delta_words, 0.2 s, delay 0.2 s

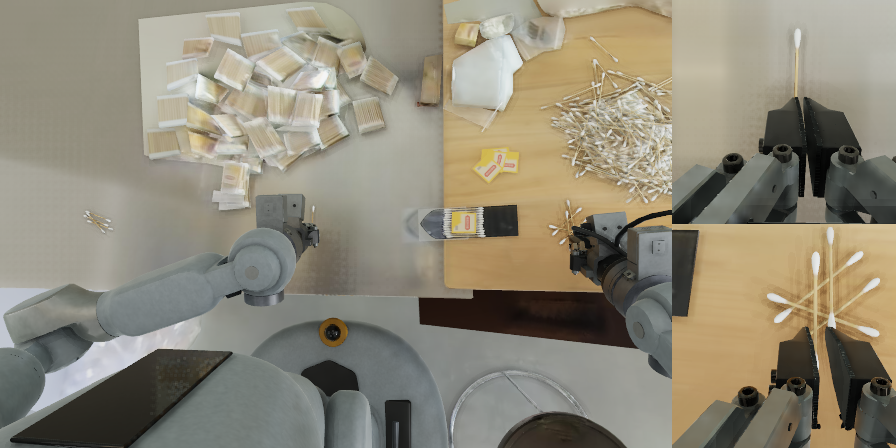R 291 812 151, -3 86 50, 100 1 5, 11. L -203 853 202, 2 92 40, 100 0 -4, 6. Camera 850, -16 96 23, 99 17 0

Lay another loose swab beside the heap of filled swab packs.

R right 2 down 17 near 8 tipnear 1 ccw 1 open 1 L right 0 tipaway 0 open 1
